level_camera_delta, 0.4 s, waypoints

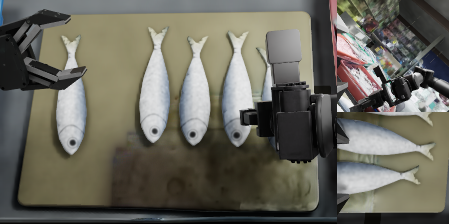R 106 763 233, -2 94 35, 100 0 5, 73. L -198 573 287, 99 -10 11, 15 68 -72, 73. Camera 1624, -10 95 30, 99 10 0

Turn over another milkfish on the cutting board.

R516500495499499500500 L500500500500500500501
